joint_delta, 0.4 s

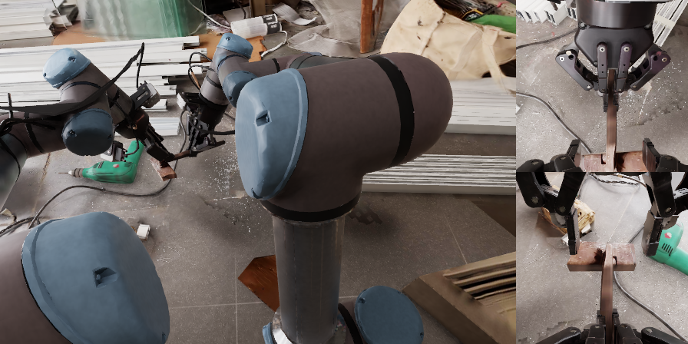R joints 72 -71 101 -111 -61 -287, 596 -175 140, 2 50 -87, 100 -3 0, 9. L joints -102 -115 -86 -66 68 -100, 599 -106 187, -2 -37 -93, -100 3 1, 67. Camera 5 0 819, 51 -33 -79, -55 -84 0

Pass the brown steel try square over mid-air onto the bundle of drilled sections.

R500500500500500500491 L504508506484499504500
